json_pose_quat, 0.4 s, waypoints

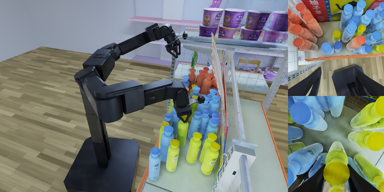R 617 -319 214, 25 4 -97, 19 -98 0, 38. L 587 103 375, 49 -16 -85, -31 -95 1, 57. Base. Camera 498 -962 770, -10 82 -56, 99 12 0
{"right": {"position": [0.617, -0.319, 0.214], "rotation": [0.011, -0.988, -0.094, -0.126], "gripper": 0.038}, "left": {"position": [0.587, 0.103, 0.375], "rotation": [0.045, 0.951, -0.148, 0.267], "gripper": 0.057}, "base": [0.000, 0.000, 0.000]}

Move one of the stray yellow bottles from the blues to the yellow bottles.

{"right": {"position": [0.605, -0.341, 0.202], "rotation": [0.016, -0.980, -0.150, -0.127], "gripper": 0.000}, "left": {"position": [0.587, 0.103, 0.374], "rotation": [0.048, 0.951, -0.150, 0.265], "gripper": 0.058}}
